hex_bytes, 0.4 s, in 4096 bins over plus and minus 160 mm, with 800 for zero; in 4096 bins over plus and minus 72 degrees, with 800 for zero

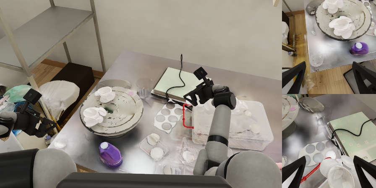R 215 713 733, -54 59 60, 74 0 67, 90. L -370 635 521, 38 71 60, 84 1 -54, 88. Camera 906, -2 70 71, 100 3 0

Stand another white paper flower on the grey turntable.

6A48F168B8007CA80800C80080080080080080000A
